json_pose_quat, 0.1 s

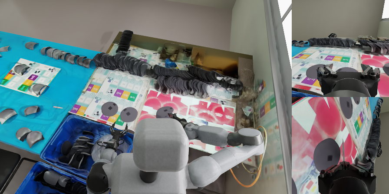R 526 -159 102, 72 40 -57, 50 27 82, 2. L 413 207 176, 95 -14 -27, -14 -99 1, 89. Camera -125 -8 1347, 55 2 -84, 1 -100 -2
{"right": {"position": [0.526, -0.159, 0.102], "rotation": [0.234, 0.451, 0.763, 0.399], "gripper": 0.002}, "left": {"position": [0.413, 0.207, 0.176], "rotation": [0.047, 0.795, -0.051, 0.603], "gripper": 0.089}}

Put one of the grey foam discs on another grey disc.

{"right": {"position": [0.524, -0.159, 0.096], "rotation": [0.233, 0.452, 0.763, 0.399], "gripper": 0.000}}
